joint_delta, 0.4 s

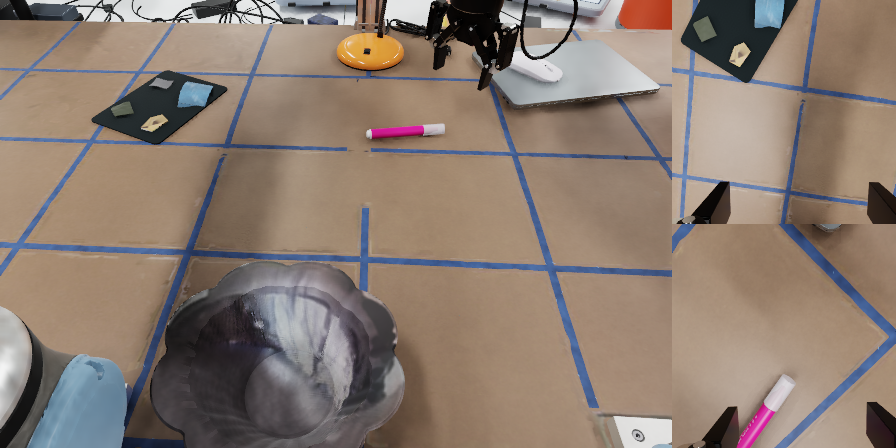R joints 99 -64 92 -119 -90 53, 608 -144 105, -1 0 -100, -69 -72 1, 82. L joints -89 -92 -89 -91 91 -7, 503 259 327, -3 2 -100, 14 -99 -3, 88. Camera -68 11 481, 68 5 -73, 6 -100 -1

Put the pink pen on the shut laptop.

R575491530477496919501
